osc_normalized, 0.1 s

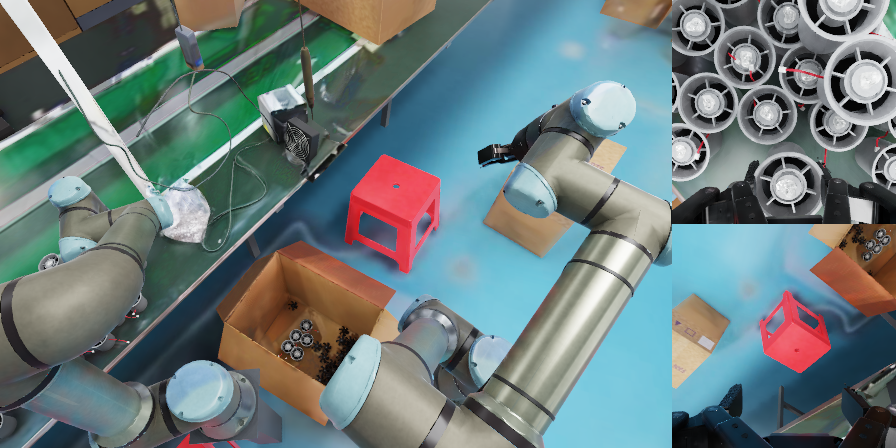R 372 -366 1150, 48 -3 -88, 1 100 -3, 88. L 386 573 811, -1 0 -100, 98 21 -1, 52. Camera -157 32 1779, 54 -3 -84, -8 -100 -1

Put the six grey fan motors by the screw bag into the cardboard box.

[0.000, 0.000, 0.000, 0.000, 0.000, 0.000, -1.00, -0.002, 0.000, 0.051, 0.000, 0.000, 0.000, 0.20]
